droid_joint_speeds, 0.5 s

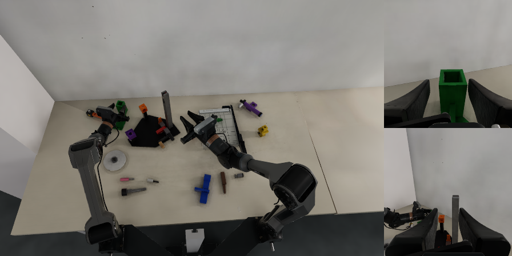R joints 39 91 -44 0 -47 1, 368 -5 273, 78 62 5, 62 -78 -3, 29. L joints 11 148 -88 38 -52 -21, 621 343 29, 95 -26 -17, -27 -96 0, 55. Camera -130 5 992, 53 -3 -85, -6 -100 0

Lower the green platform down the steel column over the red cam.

[0.00, 0.00, 0.00, 0.00, 0.00, 0.00, 0.70, 0.00, 0.01, -0.02, 0.00, -0.01, -0.01, 0.43]
